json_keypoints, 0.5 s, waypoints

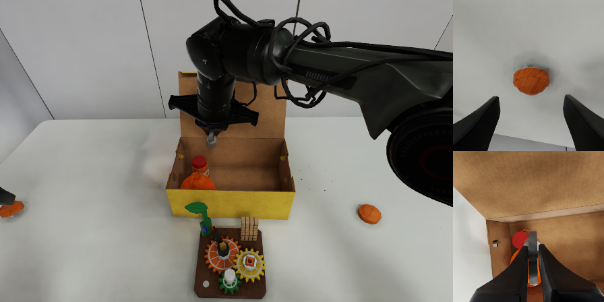R 421 14 177, 42 9 -90, -14 -98 -16, 10. L 333 502 56, 39 -17 -91, 6 99 -16, 68. Camera 15 -16 491, 73 1 -68, -1 -100 -2
{"right": {"points": [371.2, 3.6, 285.9, 423.6, 29.2, 179.9, 419.3, -0.2, 174.9]}, "left": {"points": [286.5, 522.1, 165.1, 335.5, 545.6, 49.4, 330.3, 458.9, 63.0]}}

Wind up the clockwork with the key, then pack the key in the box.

{"right": {"points": [383.9, 12.0, 221.7, 423.4, 23.9, 108.6, 420.1, 4.2, 107.2]}, "left": {"points": [286.5, 522.1, 165.1, 335.4, 545.9, 49.4, 330.3, 458.8, 63.0]}}
